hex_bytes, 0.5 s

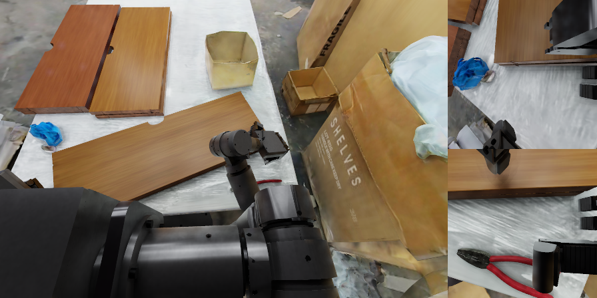R 160 695 336, -34 94 6, -92 -34 20, 124, tips -60 -29 152, -102 -169 146, -80 -192 142, -6 -90 64. L -684 667 168, -49 66 56, 67 70 -25, 123, tips -61 50 146, -93 189 127, -71 214 122, -11 105 33. Camera 758, 2 90 44, 100 -2 0

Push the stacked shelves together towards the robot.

8149048568008008000008008008008008008008008008008008008007FB8897947FC80480009F8008008008008008008157DE80F800800800
